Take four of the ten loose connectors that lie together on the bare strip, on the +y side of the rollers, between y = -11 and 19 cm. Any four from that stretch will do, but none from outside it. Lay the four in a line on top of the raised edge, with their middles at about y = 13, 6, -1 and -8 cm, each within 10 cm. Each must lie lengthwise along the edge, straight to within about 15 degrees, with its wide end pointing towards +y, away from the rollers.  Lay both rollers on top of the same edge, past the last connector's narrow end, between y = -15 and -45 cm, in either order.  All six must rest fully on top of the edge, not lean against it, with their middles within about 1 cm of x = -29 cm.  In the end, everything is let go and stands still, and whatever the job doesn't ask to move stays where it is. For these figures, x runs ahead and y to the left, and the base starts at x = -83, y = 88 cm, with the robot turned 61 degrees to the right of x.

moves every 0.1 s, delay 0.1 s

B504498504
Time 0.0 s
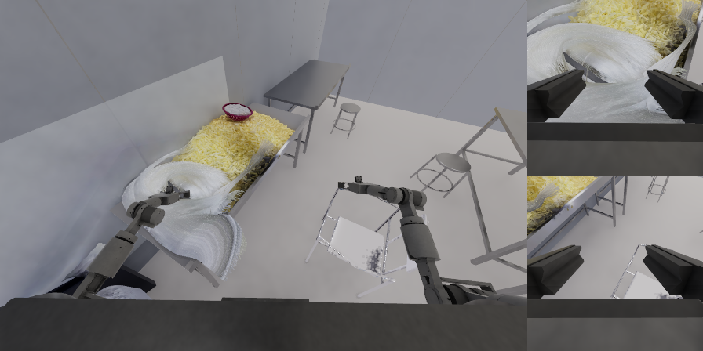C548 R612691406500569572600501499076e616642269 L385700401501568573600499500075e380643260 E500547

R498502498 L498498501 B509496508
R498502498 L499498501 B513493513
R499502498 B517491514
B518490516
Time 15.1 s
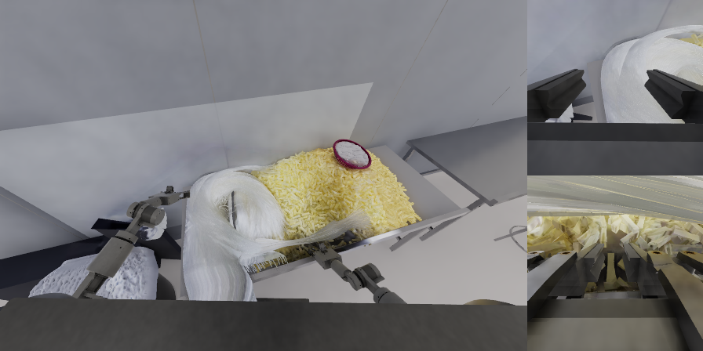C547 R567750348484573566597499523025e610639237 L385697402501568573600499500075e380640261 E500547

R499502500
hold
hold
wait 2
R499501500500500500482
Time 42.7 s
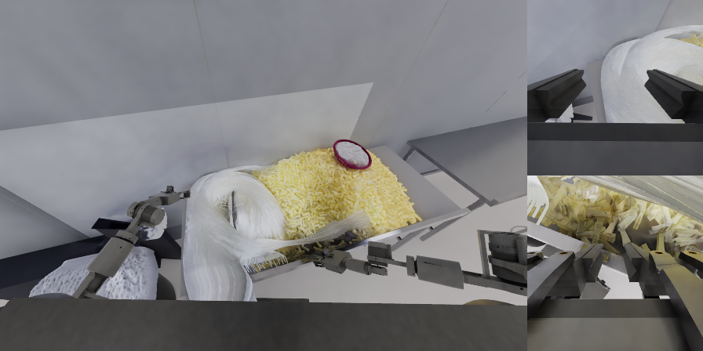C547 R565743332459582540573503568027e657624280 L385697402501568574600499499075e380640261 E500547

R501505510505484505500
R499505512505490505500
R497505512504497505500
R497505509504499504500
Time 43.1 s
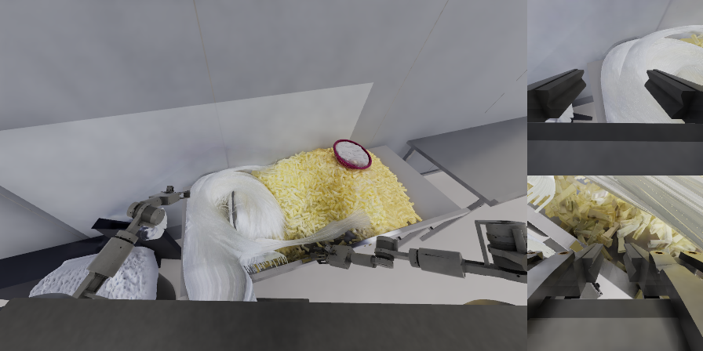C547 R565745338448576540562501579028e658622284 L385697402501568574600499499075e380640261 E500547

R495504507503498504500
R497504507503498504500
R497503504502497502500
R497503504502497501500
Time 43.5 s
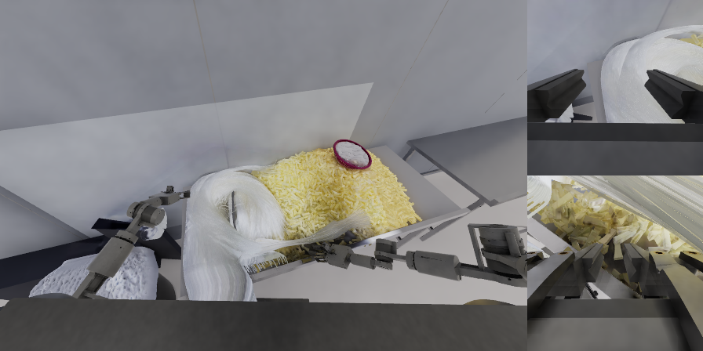C547 R564746340444571542561501579028e656624283 L385697402501568574600499499075e380640261 E500547

R498503506
R498502505502499502500
R497502504
R497503503501499501500
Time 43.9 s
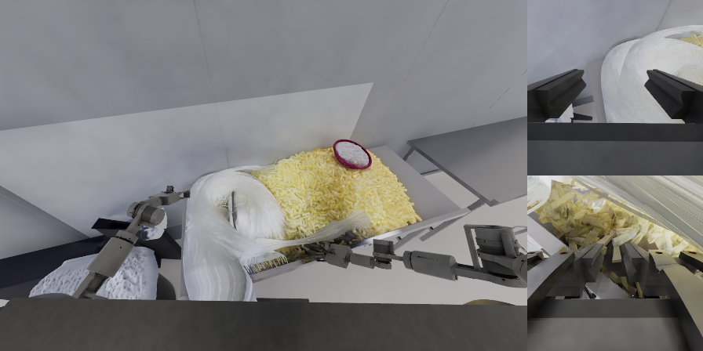C547 R563748342442569543560500580028e654626283 L385697402501568574600499499075e380640261 E500547

R498502504501499501500
R498501503501500501500
R499501503502500501500e496505492
R499502503
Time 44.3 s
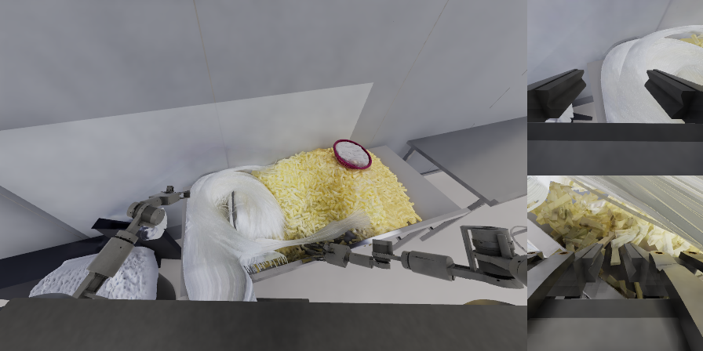C547 R562748343440567544559500581028e652627283 L385697402501568574600499499075e380640261 E500547

R499502502501499501500
R498501503
R498502503501500501500
R499501502e496505490
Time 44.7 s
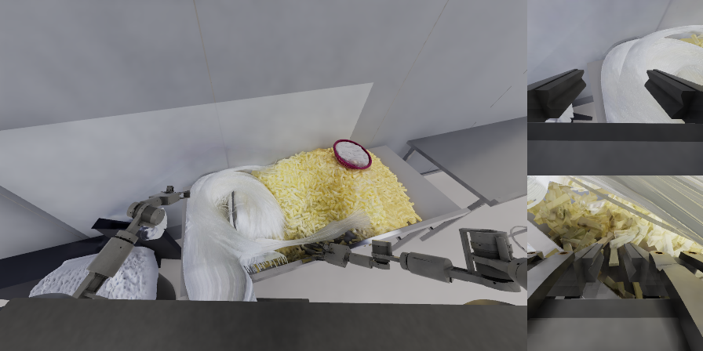C547 R562749345439566545559500581028e650628281 L385697402501568574600499499075e380640261 E500547

R500502500e497504491
R500503499
R500503500
R500503500
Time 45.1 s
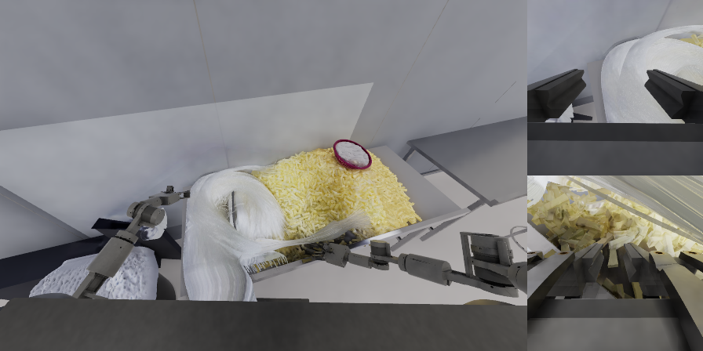C547 R562750344439566545559500581028e649630279 L385697402501568574600499499075e380640261 E500547

R500503500
R499502500
hold
hold
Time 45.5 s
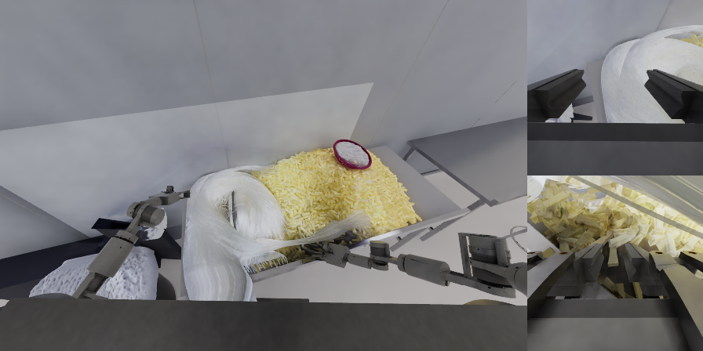C547 R562751344439566545559500581028e648630279 L385697402501568574600499499075e380640261 E500547

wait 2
R499500500500498500500
R498501501500496500500
R497500503500496500500
R496500502500496499500
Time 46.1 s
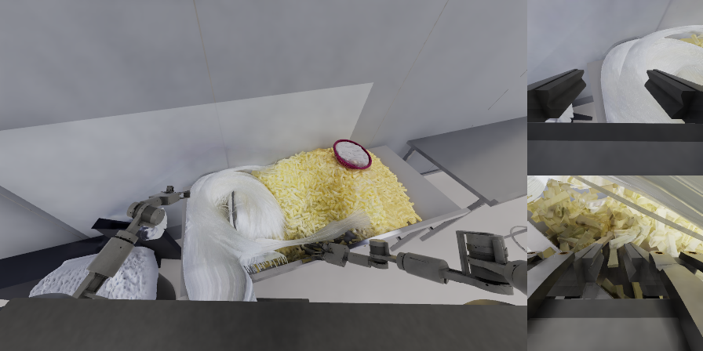C547 R561751345438566542556500583028e647630281 L385697402501568574600499499075e380640261 E500547

R497500502500496499500
R497500502500496500500e497501502
R498501501e497503496
R500502499
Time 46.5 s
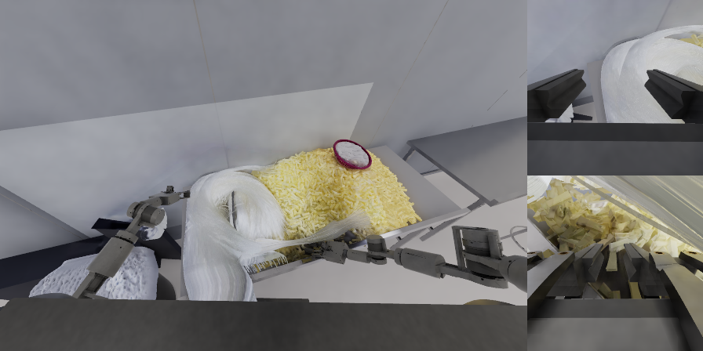C547 R560751346436566540552499585028e646629283 L385697402501568574600499499075e380640261 E500547

R499503499
R500503500
R499503499
R500503500e495505491
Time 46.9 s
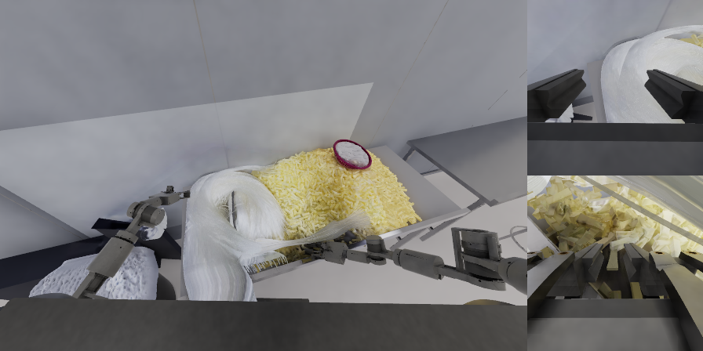C547 R560752346436566540552499585028e645630282 L385697402501568574600499499075e380640261 E500547

R500502500e495505490
R500503498
R499504498
R500503499
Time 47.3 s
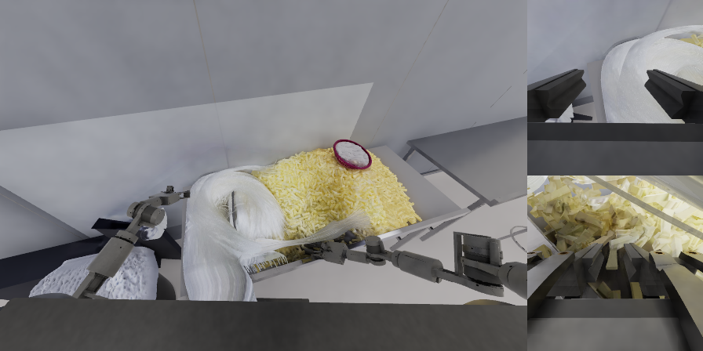C547 R560754346436566540552499585028e643632280 L385697402501568574600499499075e380640261 E500547

R500503500
R500503500
R499502499e494504493
R498502500500499500500e493504493
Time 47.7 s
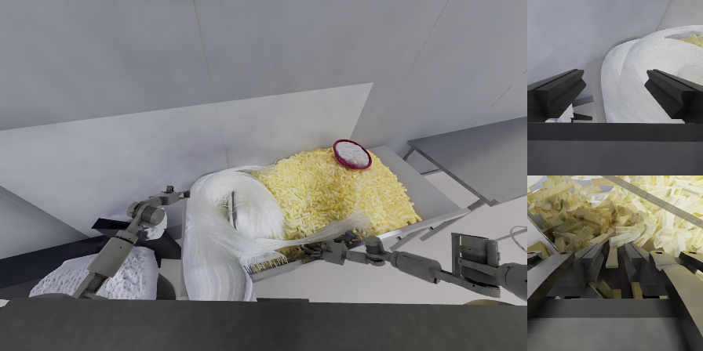C547 R560754346436566540552499585028e641633279 L385697402501568574600499499075e380640261 E500547

R498504499
R497503500499498500500
R497502500
R498501501
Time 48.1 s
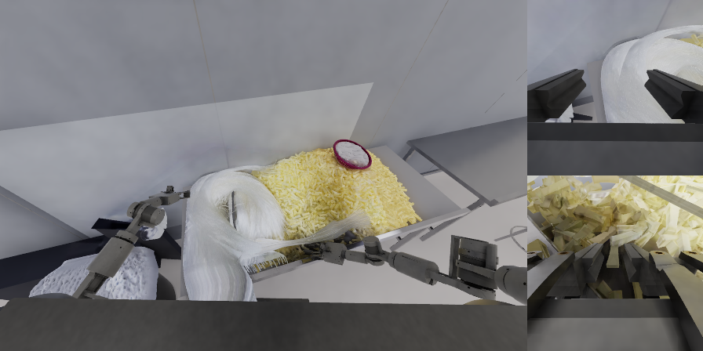C547 R559755347435566538551500586028e639634278 L385697402501568574600499499075e380640261 E500547

R499501500500499500479
R500500499500499500479e497502496
R499500499500500500486e498502495
R499501499500499500494
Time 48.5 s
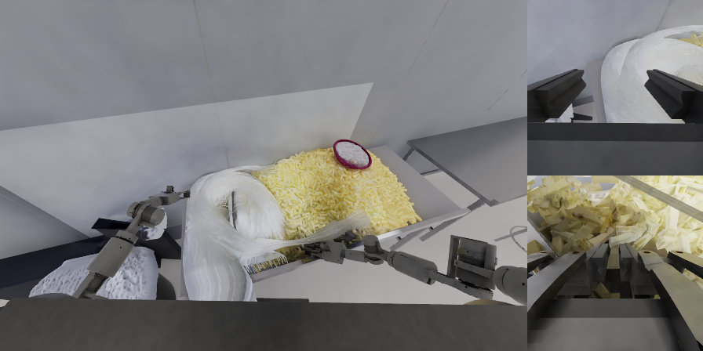C547 R559756346435566538550499587014e638634278 L385697402501568574600499499075e380640261 E500547

R500500500500499500494
R501500501500500500494
hold
hold
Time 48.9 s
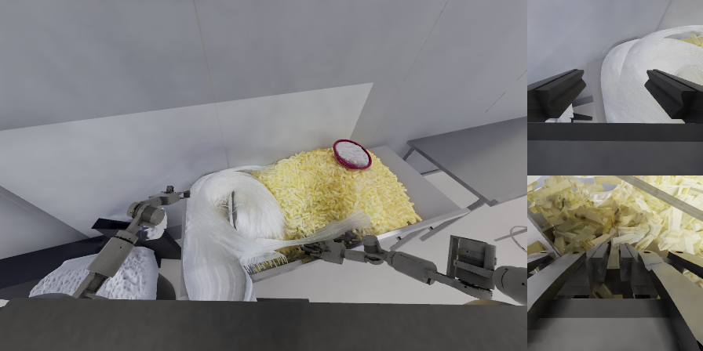C547 R559756346435566537549499587014e638634278 L385697402501568574600499499075e380640261 E500547

hold
hold
R500495500
R500490500
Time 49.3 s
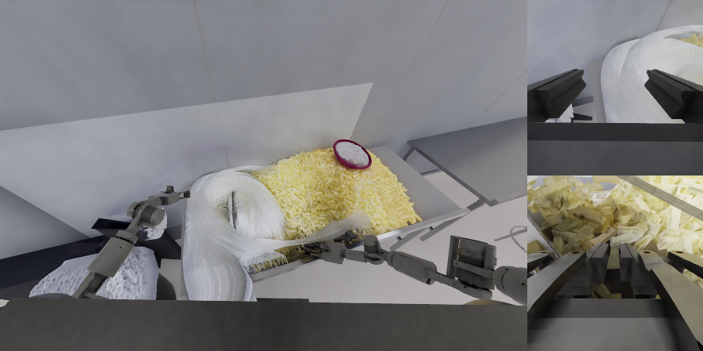C547 R558755346435566537550500587014e639633280 L385697402501568574600499499075e380640261 E500547

R503494496497501494490
R504500493494502489490
R504497497496504492490e494478512
R501494497498504493490
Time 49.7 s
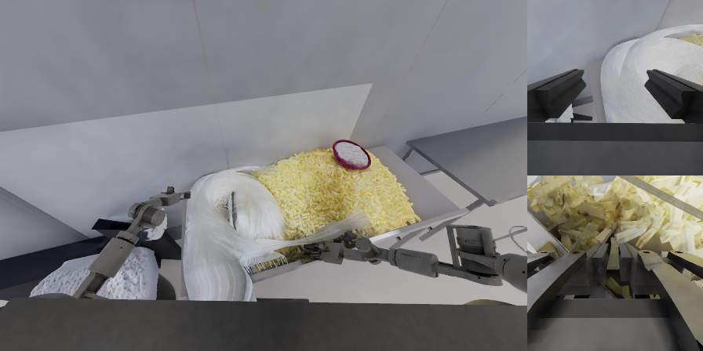C547 R560755344442574535554503584014e644629284 L385698402501568573600499499075e381639261 E500547

R499493496497507491490
R500491493495513490490e455527403 L500504500
R513492496493520486490e442528397 L500508499
R530495497490527484490e431521402 L500508499
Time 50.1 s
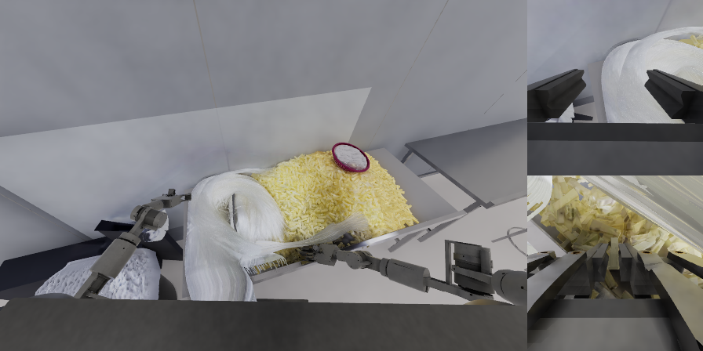C548 R554763338445576535557504582014e636642268 L387709397501568573600499500075e383646256 E500547

R543497498489531483490e424512414 L500506500
R547497496490533485490e423504428 L500503500
R537496491490529491490e439488455
R515497491495517496490e463478487
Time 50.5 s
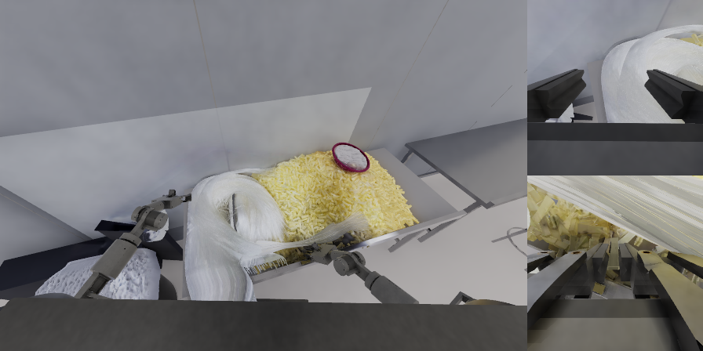C548 R562761335471587539584504553014e614645243 L387711397501568573600499500075e384645256 E500547

R503493495499510502490
R500493498500507502490
R500499498500503499490e448463512 L500505500e507470506
R500500499500502497490e440451523 L500506500e510460508
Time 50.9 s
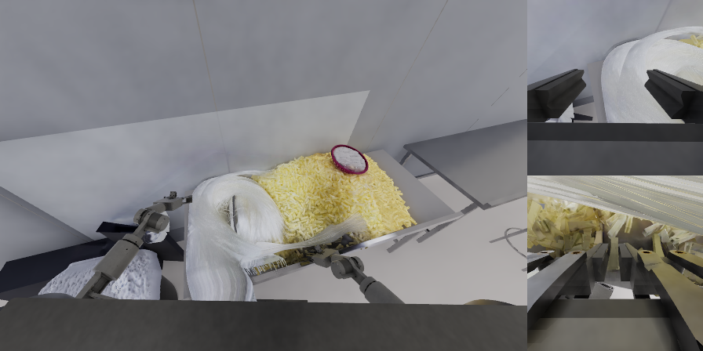C548 R565761340474587542588504547014e600640245 L386712403501568573600499499075e384641262 E500547

R494501494498505497490e460449534 L501502500e510455510
R496493497500511500490e463445537 Le509455511
R498493497498510498490e471445545 L501504500e510455514
R496494493497515499490e483447547 L501507499e511455516
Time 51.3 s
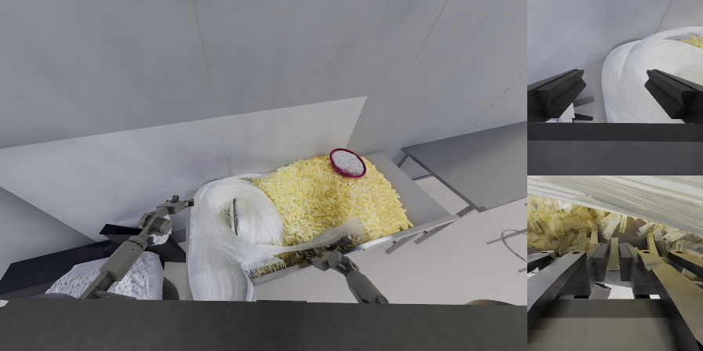C548 R562774337479587545592502539014e578640250 L384724402501568574600499499075e384646263 E500547

R499490495498520500490e491460528 L502508499e509465514
R502487499501519499490e496467521 L502509499e508469514
R502488497502518499490e497474515 L502509499e507475512
R503489499503519500490e498485503 L503509499e505486509
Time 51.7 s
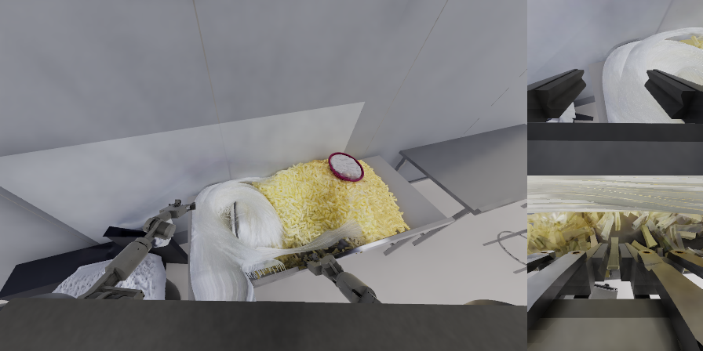C548 R560777336492586551599502512014e570636256 L381730402501568574600499499075e383644266 E500547

R503491499504519501490 L503510499
R503494497505517500490 L503512498
R503495497505518500490 L502510498
R506496499505518499490 L501507499
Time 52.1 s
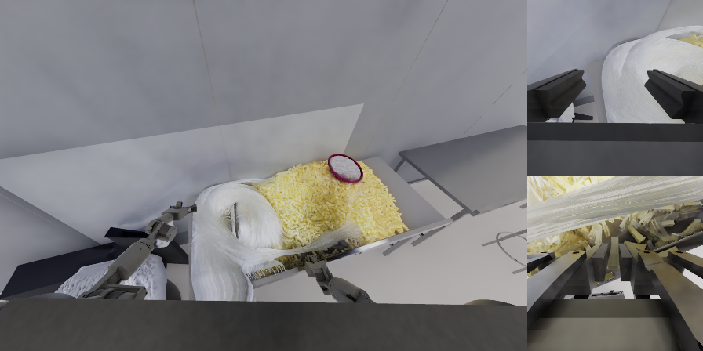C548 R562776333506582556599504484014e572636256 L384733401501568574600499499075e386644266 E500547

R504498499505517499490 L500504500
R505500501505517498490
R502505497504518499490 L500504499
R502507498504518499490e488519511 L500503498
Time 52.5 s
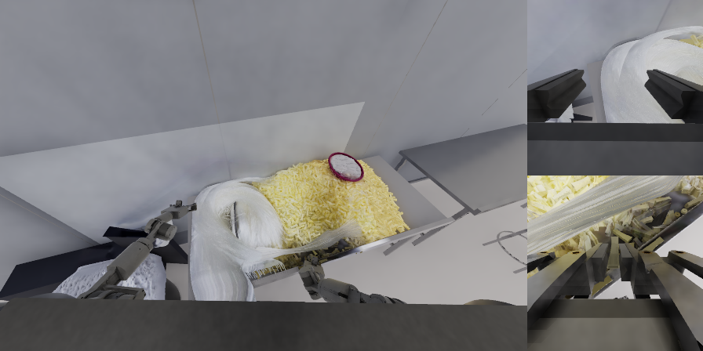C548 R563773335522578559592503461014e567637263 L382733402502568574600499499075e383646266 E500547

R503508498503518499490e490518523
R505508499503518499490e489516524 L502494500
R502507501503516499490 L502493498
R502507499502511498490 L503492498
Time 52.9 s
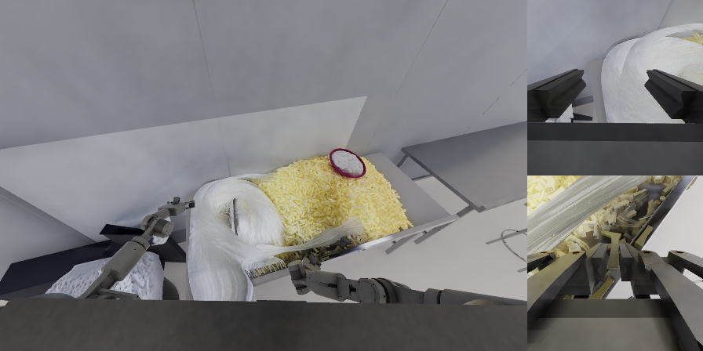C548 R567770333540575553576505435014e565637272 L384728402501568574600499499075e383650263 E500547

R501506499502511498490 L502492499
R502506500502513499490 L502491499
R502504501502511499490 L502490498
R502505500502511498490 L502491498
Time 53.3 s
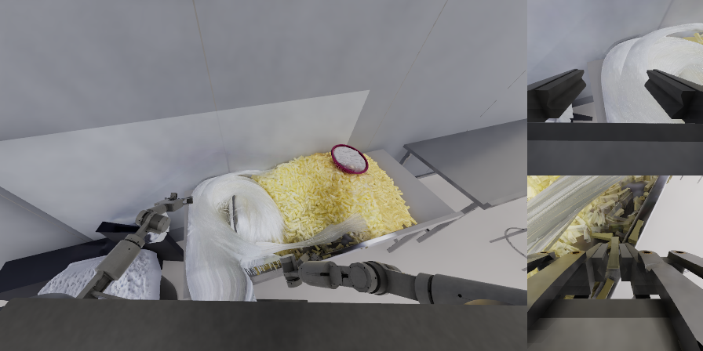C547 R565757336549573548565506424014e558628283 L381714405501568574600499500075e378646264 E500547

R502505499502512498490 L502491499
R501504499502512497490 L502490499
R500503500501507498490 L501490499
R500504501501507498490 L501491498
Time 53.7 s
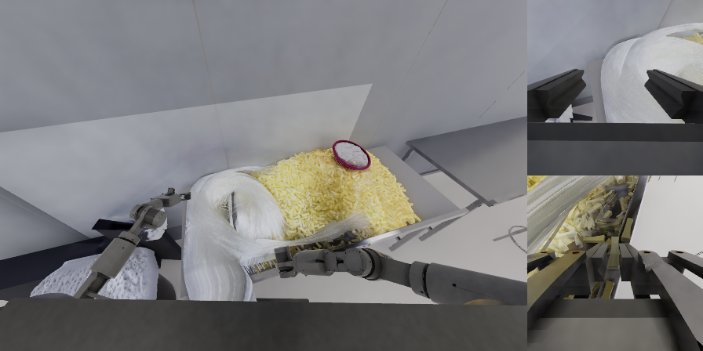C548 R573745328558571541553506415014e563620283 L388701398501568574600499500075e383642257 E500547

R501504499501509498490 L501490499
R501504499501510498490 L501491499
R501504499501509498490 L501490499
R500505500501507499490 L501491499
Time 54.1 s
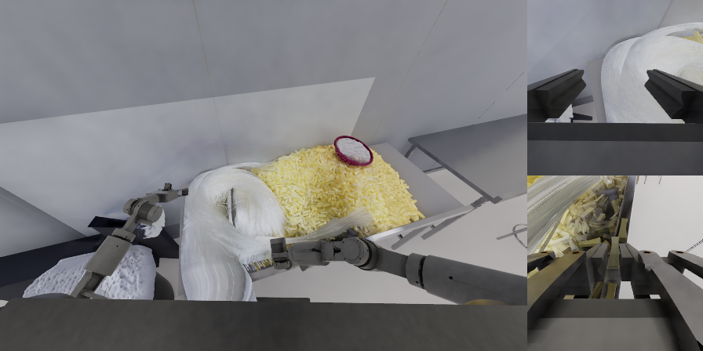C548 R570740331565568534541506409014e558620290 L385696400501568573600499500075e379645260 E500547

R500506500501506499490 L500491499
R501505499501506499490 L500490499
R500505499500506499490 L501490499
R500504500500506499490 L501491499
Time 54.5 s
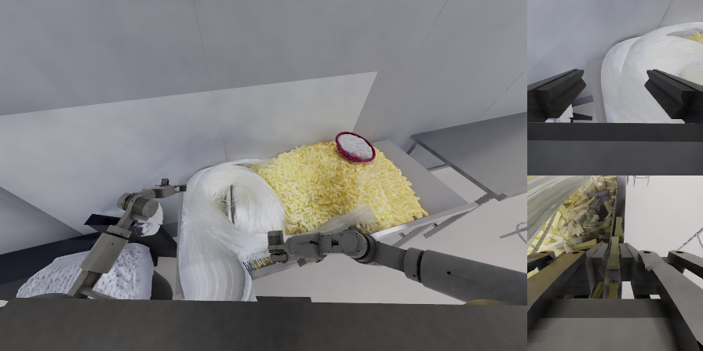C548 R573735329569567528532506406014e559619293 L387689400501568573600499499075e379647261 E500547

R500505500501506499490 L500493499
R500503500501503499490 L500492499
R500502500 L500493499
L500491499
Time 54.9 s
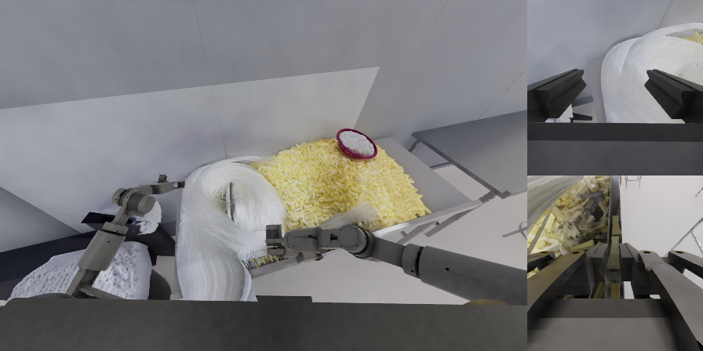C547 R566725333571566525528507404014e552611298 L380678402501568573600499500075e372640265 E500547

L500493500
L500495500
L500496500
hold
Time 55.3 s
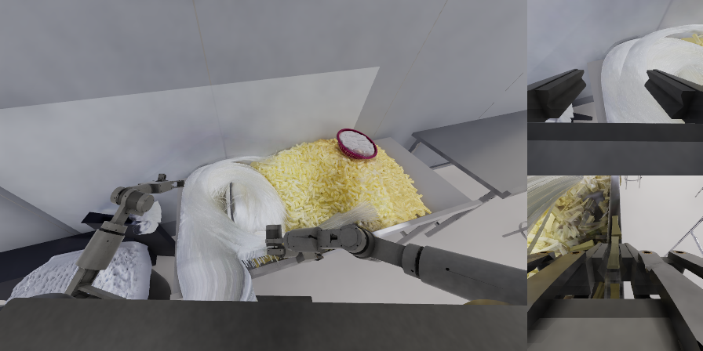C547 R566725333571566525528507404014e552611298 L380676402501568573600499500075e372640265 E500547

hold
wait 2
R499504500499499501490
R500507500
R500505500500499501514
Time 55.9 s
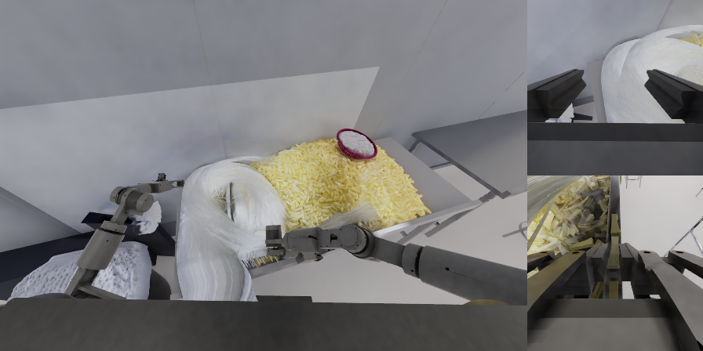C547 R565726332570567525528506404014e552611298 L380676402501568573600499500075e372640266 E500547

R500502500500500500513
R500501500499500500511
hold
R500494500
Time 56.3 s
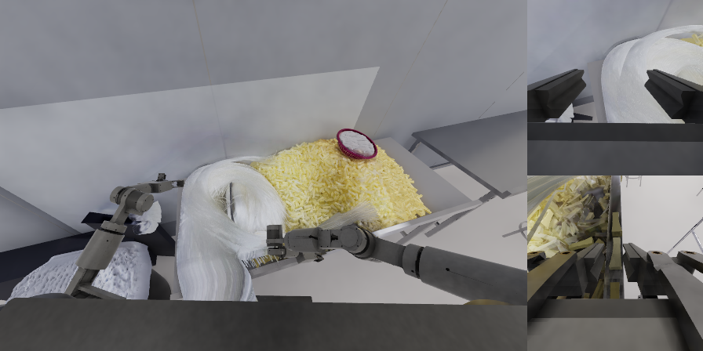C547 R566726332570567525529506404025e552611299 L380676402501568573600499500075e372640266 E500547

R500489500
R506482502502500495500
R512475504503501491500
R518477504503502490500
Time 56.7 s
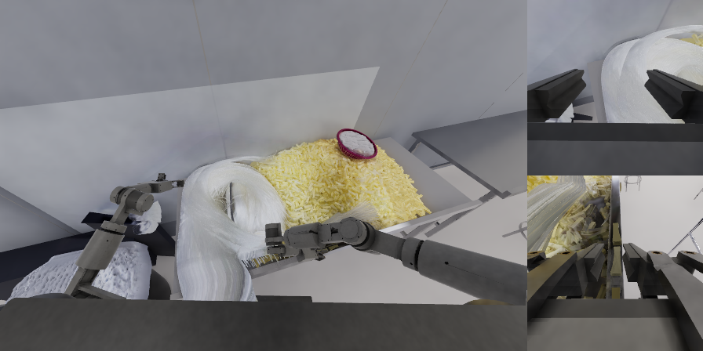C547 R568719333574562526528507404025e552609301 L380676402501568573600499500075e372640266 E500547

R522480505503502489500
R512490502502500494500
R503498500
hold
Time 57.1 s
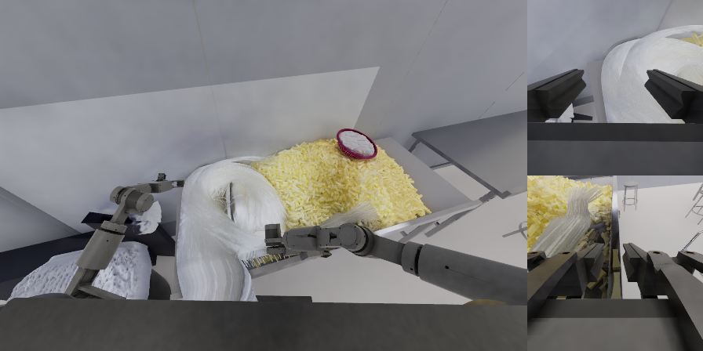C547 R574714334580554527527507404025e551610298 L380676402501568573600499500075e372640266 E500547

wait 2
R503501500499501499500e500502498
R510502499499501498500e501506494
R518503498499502496500e501511487
R524504498499502494500e500515478
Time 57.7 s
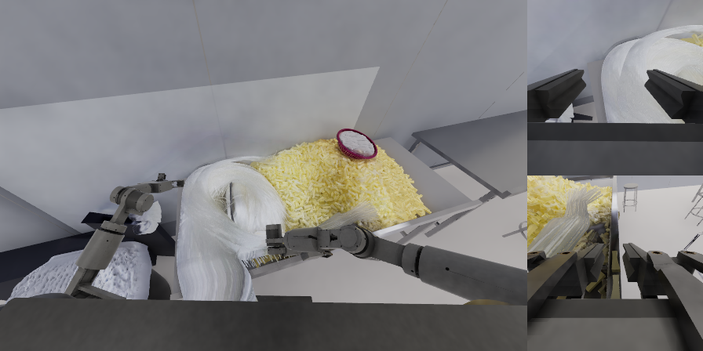C547 R577714334582552525527505404025e552612296 L380676402501568573600499500075e372640266 E500547

R526504498499502494500e500518471
R523504499499501495500e501521462
R516503500499500497500e502523453
R506502501499498499500e501525442
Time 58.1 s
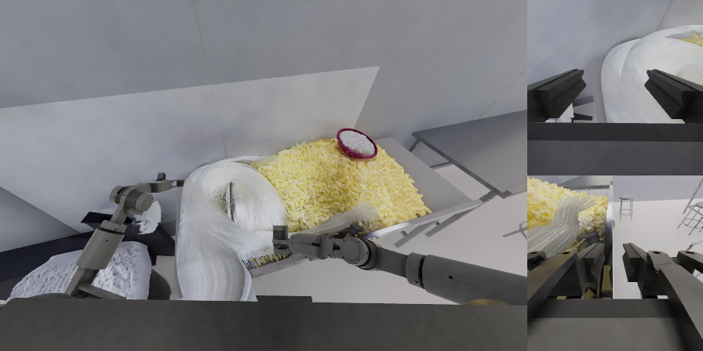C548 R591717333586546523525501403025e560619292 L384677403501568573600499499075e376642266 E500547

R498502503499496502500e499528425 Le501496498
R486500505500493505500e494528406 Le501494497
R475499504500492507500e488529389 L500498499
R467498500499491508500e480530377
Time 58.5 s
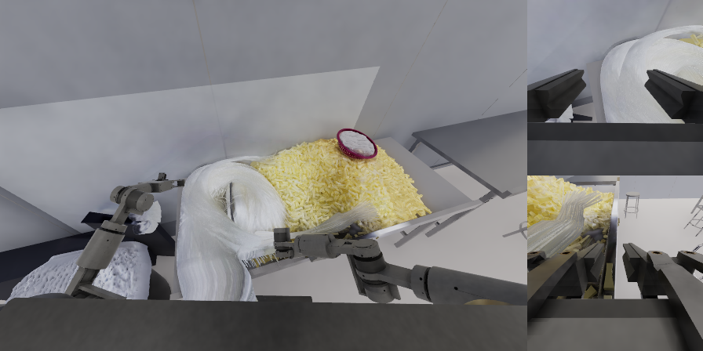C547 R582716335581551530533502406025e562619292 L380675402502568574600499499075e372639266 E500547

R464496499498490508500e478534368 Le499503501
R466495497498491507500e480542360 Le498510503
R472495497499493506500e481550356 L500503500e497517505
R483497498500496504500e482556355 L500505500e496523506
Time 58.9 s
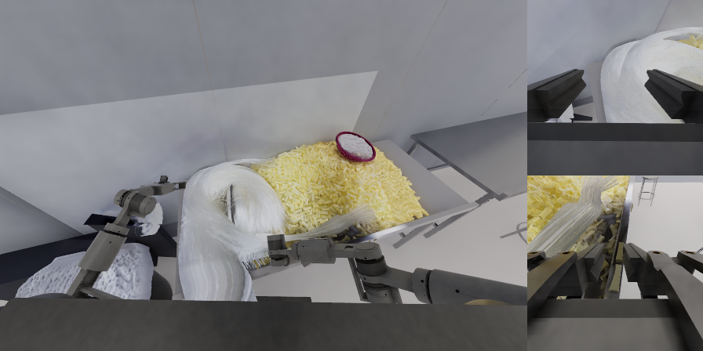C548 R575725331571560538544504410025e570626288 L388684400502568574600499499075e379644262 E500547

R493498499e482560356 L500506499e496527506
Re482563356 L500506500e495530507
Re482563356 L500506500e495530508
Re482563356 L500504500e495530508
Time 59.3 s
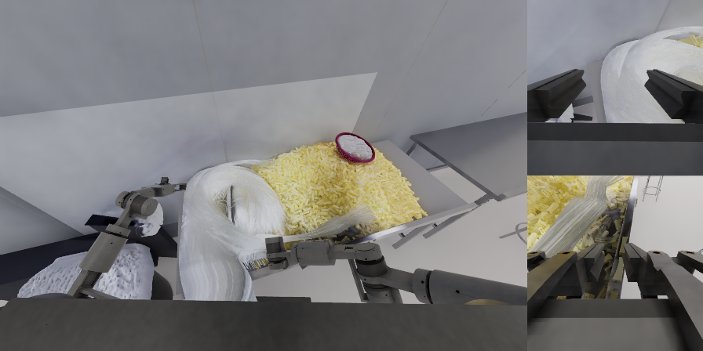C548 R570724334569561539546505411025e567624291 L385684403502568574600499499075e377642264 E500547

Re482563356 L500502500e495530509
Re482563356 Le495530509
Re482563356 Le495530509
Re482563356 Le495530509
Re482563356 Le494530509
R497504502499492500500
R494508504498484501500
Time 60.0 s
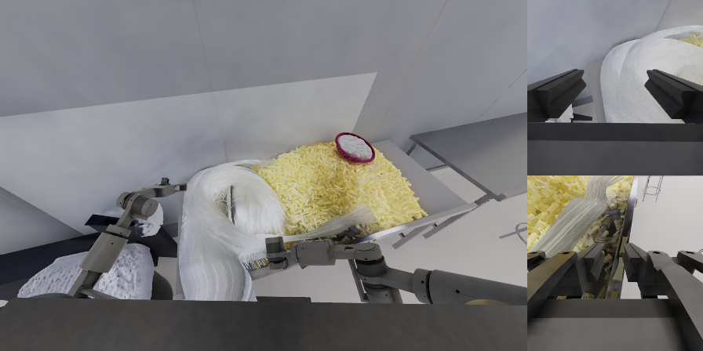C548 R569724334568561541548505412025e568624292 L385685403502568574600499499075e377643264 E500547

R492508505497481502500
R492507507497481501500
R492507506498482501500e513496518
R492507507498482501500e511492521
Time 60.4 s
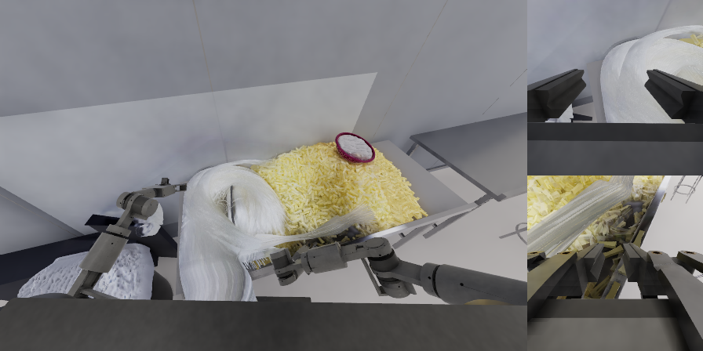C548 R565728336551565557572504431025e578626297 L385685403502568574600499499075e377643264 E500547

R491506508497482500500
R490507506497482500500
R490507507497481501505
R490507507497482501505e501485523
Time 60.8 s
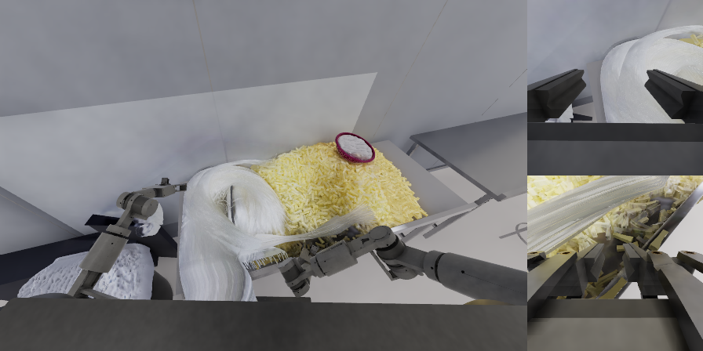C548 R560731339533568565588502453026e583623304 L385685403502568574600499499075e377643264 E500547

R490507508498482500505e493481523
R491506509498483499500
R494504505498489500500
R495503505499490500500e492488512
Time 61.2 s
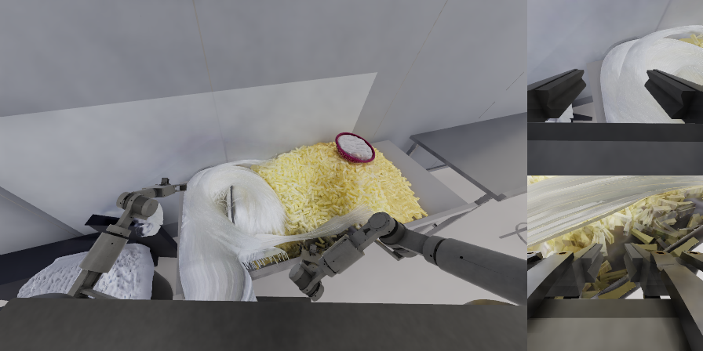C548 R557734341518570569597501474029e583618311 L385685403502568574600499499075e377643264 E500547

R493504505498488499500e488485512
R494503506498488499500
R496501503499494500500
R497502503499495499500e493493505
